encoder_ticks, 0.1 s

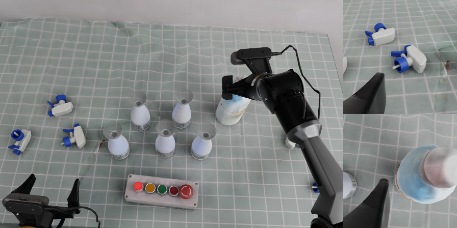R joints 15 89 -82 -10 53 15, 402 -196 223, 56 4 -83, 8 -100 1, 99. L joints -3 0 -1 -7 23 8, 165 265 136, 94 -6 -33, -7 -100 -2, 100. Camera -2 3 861, 44 -2 -90, 2 -100 3
2224,3058,1118,1930,2646,2219,99,2011,2051,2034,1967,2309,2136,100

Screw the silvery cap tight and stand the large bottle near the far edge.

2235,2978,1322,1832,2422,2281,99,2011,2051,2034,1967,2309,2136,100
